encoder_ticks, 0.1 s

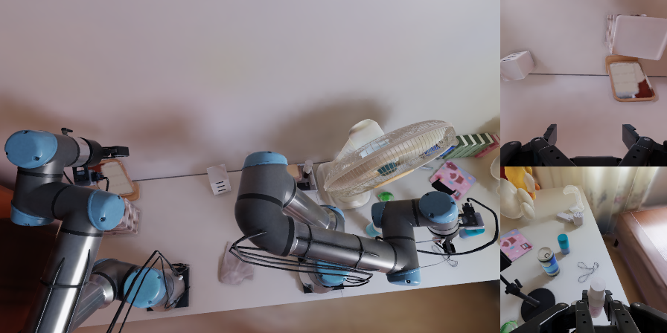R joints -14 -126 142 -141 -89 -182, 45 -690 260, -12 -56 -82, -98 20 1, 23. L joints 72 -126 112 -104 -81 -17, 377 366 437, 49 0 -87, -2 100 -1, 88. Camera -83 -45 1099, 49 -3 -87, -10 -99 -2
1888,611,3662,447,1036,-28,23,2872,612,3320,867,1121,1860,88

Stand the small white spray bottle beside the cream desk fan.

2091,442,3601,685,795,308,0,2872,612,3320,867,1121,1860,88
